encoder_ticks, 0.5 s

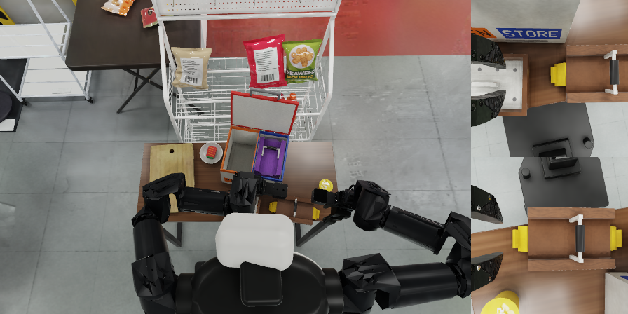R joints -63 -84 90 -136 -24 55 38, 281 -302 66, 3 17 -99, 98 -19 0, 44. L joints -65 18 -92 -118 -18 90 -76, 330 -17 96, -1 -9 -100, -98 22 -1, 34. Camera 9 43 1347, 38 0 -93, -3 -100 -1
1333,1088,3074,498,1780,2671,2475,44,1309,2250,998,705,1847,3069,1179,34

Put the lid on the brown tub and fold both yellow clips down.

1333,1088,3074,498,1780,2671,2475,45,1360,2187,1033,778,1846,3053,1207,46
